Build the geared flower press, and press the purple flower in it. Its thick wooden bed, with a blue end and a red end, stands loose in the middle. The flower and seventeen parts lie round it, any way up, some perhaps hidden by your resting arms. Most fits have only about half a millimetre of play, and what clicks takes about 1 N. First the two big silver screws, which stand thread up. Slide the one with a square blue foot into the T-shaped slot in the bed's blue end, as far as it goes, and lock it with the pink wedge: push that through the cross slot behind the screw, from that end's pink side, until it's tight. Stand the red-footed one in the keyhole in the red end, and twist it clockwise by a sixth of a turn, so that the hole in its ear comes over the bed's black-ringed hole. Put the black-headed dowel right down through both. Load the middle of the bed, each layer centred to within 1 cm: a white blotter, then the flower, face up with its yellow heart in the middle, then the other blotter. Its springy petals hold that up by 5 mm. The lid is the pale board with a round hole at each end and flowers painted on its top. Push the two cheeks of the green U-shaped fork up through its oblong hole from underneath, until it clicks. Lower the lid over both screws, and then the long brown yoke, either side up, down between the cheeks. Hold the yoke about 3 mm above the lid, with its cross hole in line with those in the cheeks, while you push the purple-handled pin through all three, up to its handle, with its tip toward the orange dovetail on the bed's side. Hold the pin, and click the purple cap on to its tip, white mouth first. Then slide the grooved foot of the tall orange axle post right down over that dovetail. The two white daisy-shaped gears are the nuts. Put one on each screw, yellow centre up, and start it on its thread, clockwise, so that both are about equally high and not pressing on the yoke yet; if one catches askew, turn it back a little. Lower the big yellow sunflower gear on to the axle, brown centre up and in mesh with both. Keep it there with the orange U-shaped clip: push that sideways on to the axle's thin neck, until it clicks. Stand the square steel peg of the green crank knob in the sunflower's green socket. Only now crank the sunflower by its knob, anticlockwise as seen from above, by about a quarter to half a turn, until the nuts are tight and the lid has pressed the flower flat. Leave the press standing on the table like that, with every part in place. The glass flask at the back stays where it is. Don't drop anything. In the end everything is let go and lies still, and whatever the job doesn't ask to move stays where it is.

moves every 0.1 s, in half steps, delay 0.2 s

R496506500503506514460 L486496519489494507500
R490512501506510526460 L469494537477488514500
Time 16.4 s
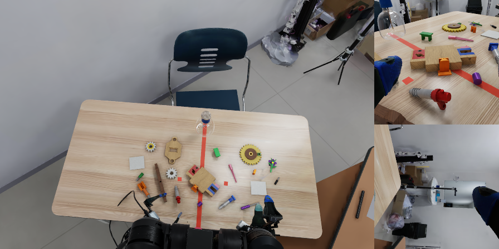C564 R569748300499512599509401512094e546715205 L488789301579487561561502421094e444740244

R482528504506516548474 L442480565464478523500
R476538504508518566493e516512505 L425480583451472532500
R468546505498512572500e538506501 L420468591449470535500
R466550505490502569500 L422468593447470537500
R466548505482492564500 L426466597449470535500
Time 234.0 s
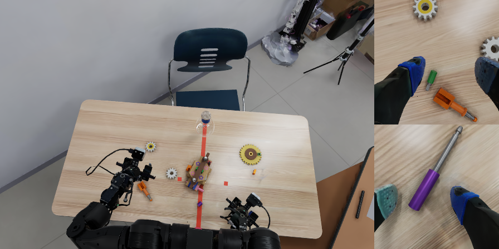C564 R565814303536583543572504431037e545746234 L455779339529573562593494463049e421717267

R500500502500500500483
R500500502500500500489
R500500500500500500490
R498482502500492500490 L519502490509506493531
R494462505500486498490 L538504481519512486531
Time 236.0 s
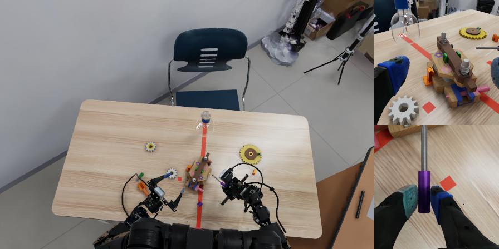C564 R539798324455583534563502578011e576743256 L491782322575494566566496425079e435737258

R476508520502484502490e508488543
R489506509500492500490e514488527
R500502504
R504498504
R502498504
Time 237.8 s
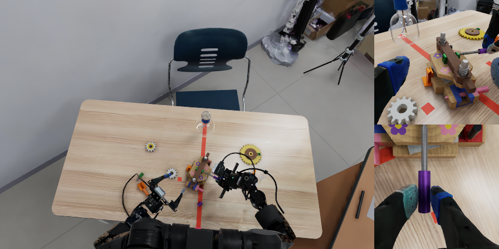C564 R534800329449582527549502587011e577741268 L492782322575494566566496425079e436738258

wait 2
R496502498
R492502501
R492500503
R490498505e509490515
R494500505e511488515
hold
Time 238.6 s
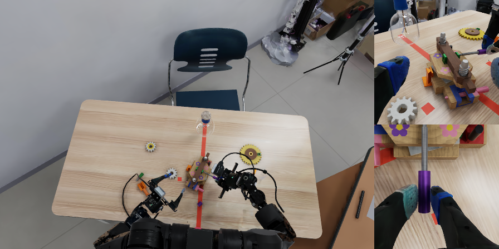C564 R532800330449582527550503587011e578740269 L492782322575494566566496425079e436738258

hold
hold
hold
L486506499489494509460
L472512498478490518460
L469518491460482530470
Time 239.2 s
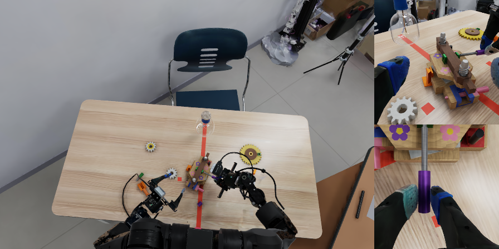C564 R533800330449582527550502587011e578739271 L492783322574498567567496426066e434736258

L473528486447476539489
L522522474443478535500
L558520473445480535500
L587514480460484524500
L594514494471488515500
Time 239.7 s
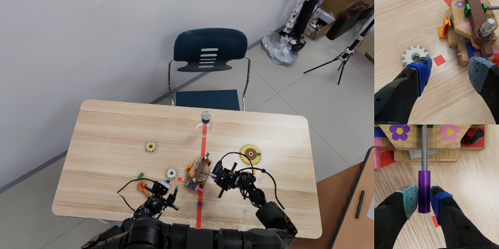C564 R533800330449582527550502587011e578739271 L489790317549553569584493446036e431732256

L571516504483492508500
L549512512494496501500
L519510506
L508504501
hold
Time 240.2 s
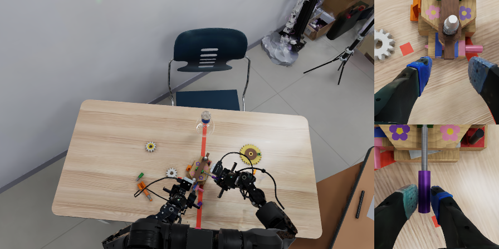C564 R533800330449582527550502587011e578739271 L503794316540566563588492453036e441742259

hold
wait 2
L505512506498502502500
L507520511
L509522513
L509518509
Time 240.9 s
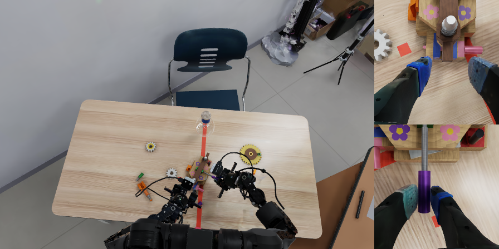C564 R533800330449582527550502587011e578739271 L504796317539567563588493452036e443743260

L507512505
L506510503
L506512503
L506514503
L504514504e516508495
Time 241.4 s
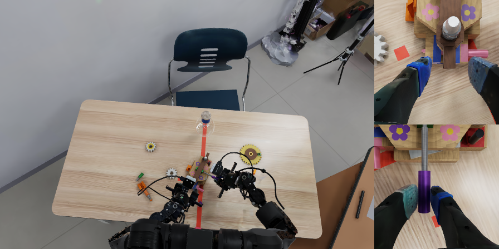C564 R533800330449582527550502587011e578739271 L505800319539567563588493452036e445745261

L504510504e513506493
L500504504498498500464
L500502498498500500464
L500500500500500500478
L500500500500500500489
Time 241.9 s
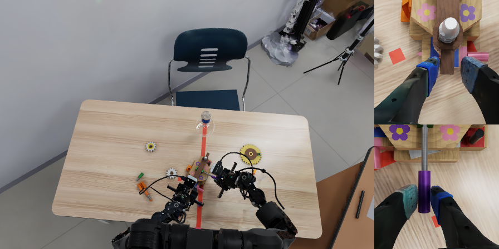C564 R533800330449582527550502587012e578739271 L506801319539568562588493452012e447746261

L500500500500500500489
L502500500500500500489
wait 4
L498494500
L496488500
L496490502
L498494500
L498498500
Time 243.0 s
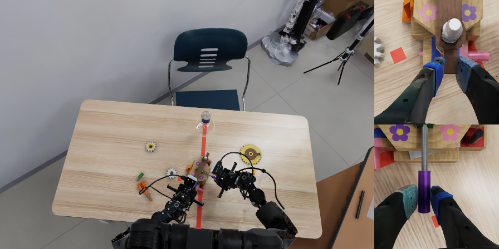C564 R533800330449582527550502587012e578739271 L506800319539568562588493452012e447746261

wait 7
R496500500
R492500503
R490500505 L502502500
R488500505 L506506499
R490500505e503492514 L506506499
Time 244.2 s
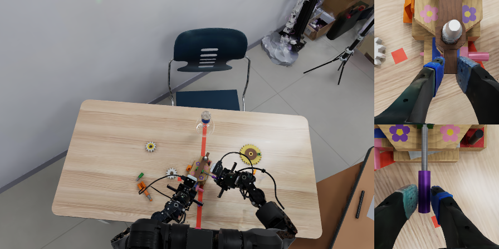C564 R532800331449582527550502587012e578739271 L505800319539568562588494452012e447746261

R492500503e505492512 L504502500
R494498503 L504500498
R494498503 L504502498
R494498503
R494498503
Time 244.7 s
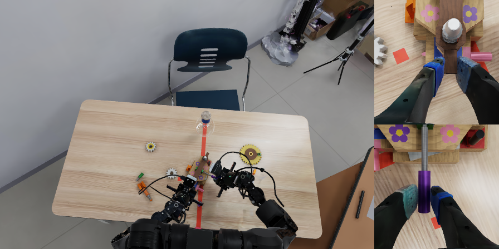C564 R532801331450582527550502587011e579738273 L505801320538568563588494453012e447746261

R494498503 L504500500
R494498503
R494498503
R494498501 L504504498500502498490
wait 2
R504502498
R504502498
hold
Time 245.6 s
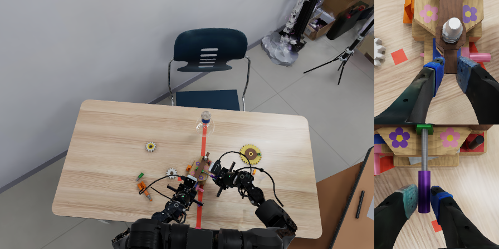C564 R531800331450582527550502586011e578738273 L506801320539567563588494452012e447746261

R496500502500498498490
R490502505
R490500505
R488500505
R487500507
R486500505e499492516
R488500505e501492516
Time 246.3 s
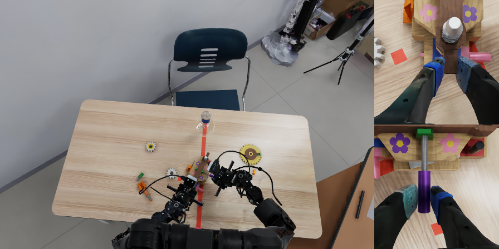C564 R529800332450582527550502587011e577738274 L506801320539567563588494452012e447746261

R488498505
R487498507
R485498507
R483498508
R483498508
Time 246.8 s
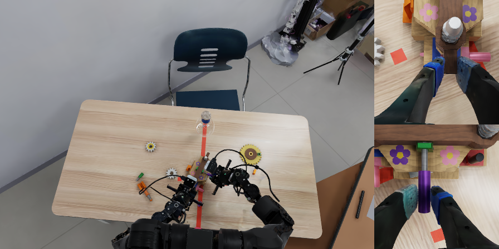C564 R527800334450583527549501587012e576738277 L506801320539567563588494452012e447746261

R486498505
R486498505
R485500507e495494514
R483498508e495494516
R486498505
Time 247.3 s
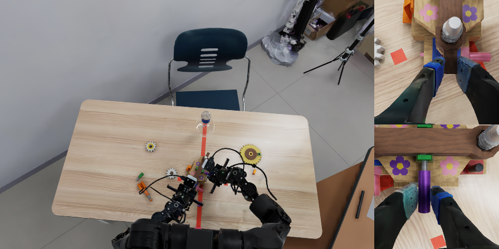C564 R524800335450583527550501587012e575738278 L506801320539567563588494452012e447746261

R490498503
R492498501
R494498501
R494500501
R496500500
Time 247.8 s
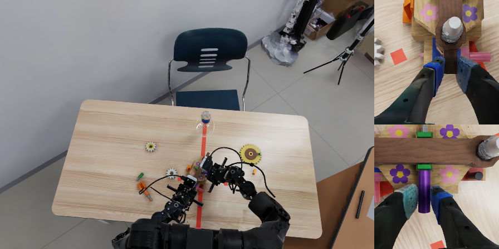C564 R523801336450583527549501587012e574738280 L506801320539567563588494452012e447746261

R496498500
R496498500
R496500500
hold
R496498500
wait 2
R500500500500502500525 L500498500500500500524
R498500500500500500526 L500500500500500500524
R502502498500500498519 L496500502500498500519
R508502499 L492500505
R508502499 L494500505
